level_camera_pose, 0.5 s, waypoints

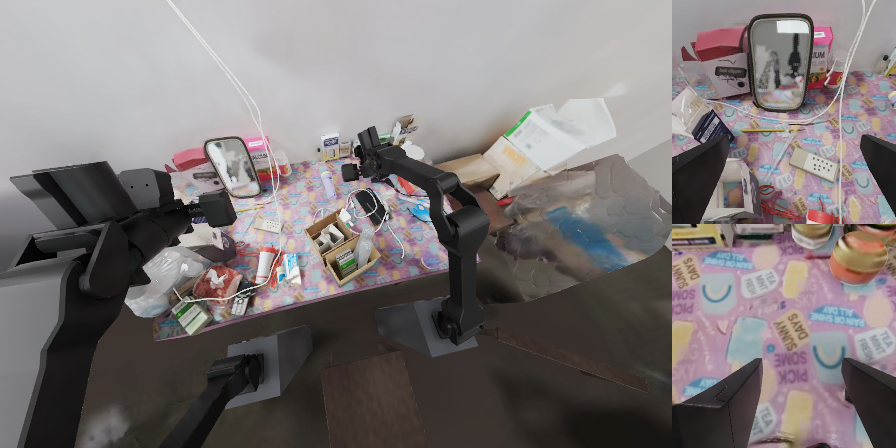R 102 582 507, -12 83 55, 98 0 21, 49. L -293 334 213, -15 61 78, 98 1 18, 86. Camera 631, -1 90 44, 100 1 0
R525646377488583555598500521049 L427583303485561578598501518086

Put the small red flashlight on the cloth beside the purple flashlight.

R572642362480582554593500536051
